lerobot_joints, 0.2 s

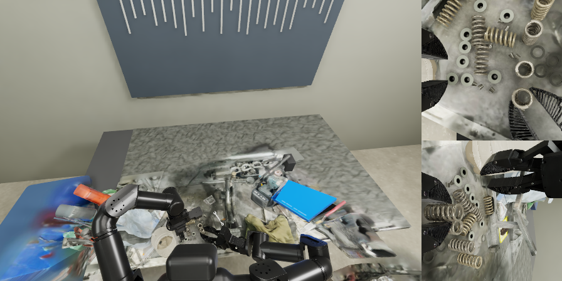R joints -50 -71 97 -132 -47 -3 -12, 326 -24 53, 47 80 -38, 86 -50 2, 26. L joints 52 161 49 -116 134 56 21, 316 109 76, 1 8 -100, -91 -41 -4, 30. Camera -83 -59 1214, 70 -3 -71, -6 -100 -2
{"right_j1.pos": -49.8, "right_j2.pos": -71.2, "right_j3.pos": 97.2, "right_j4.pos": -131.9, "right_j5.pos": -46.6, "right_j6.pos": -3.1, "right_j7.pos": -12.0, "right_grip.pos": 25, "left_j1.pos": 52.1, "left_j2.pos": 161.0, "left_j3.pos": 49.4, "left_j4.pos": -116.0, "left_j5.pos": 133.9, "left_j6.pos": 55.7, "left_j7.pos": 21.4, "left_grip.pos": 28}

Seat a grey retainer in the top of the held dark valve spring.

{"right_j1.pos": -42.6, "right_j2.pos": -69.9, "right_j3.pos": 94.5, "right_j4.pos": -126.8, "right_j5.pos": -41.8, "right_j6.pos": -11.7, "right_j7.pos": -10.2, "right_grip.pos": 15, "left_j1.pos": 54.3, "left_j2.pos": 161.8, "left_j3.pos": 50.4, "left_j4.pos": -114.6, "left_j5.pos": 132.7, "left_j6.pos": 57.7, "left_j7.pos": 20.8, "left_grip.pos": 28}
